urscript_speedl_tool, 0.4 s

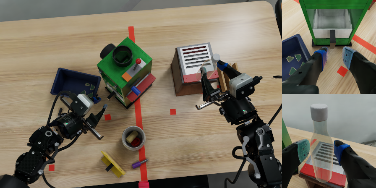R 175 583 235, -44 6 90, 90 -2 44, 36. L -116 725 170, 61 50 62, 71 0 -70, 23. Camera 813, 0 96 26, 100 0 0

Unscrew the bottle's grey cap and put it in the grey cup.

speedl(in_tool([0.029, 0.004, -0.005, -0.01, 0.01, 0.00]), a=5) # right
rq_move(255) # right
speedl(in_tool([0.017, 0.019, -0.011, -0.04, -0.02, 0.13]), a=5) # left
rq_move(193) # left
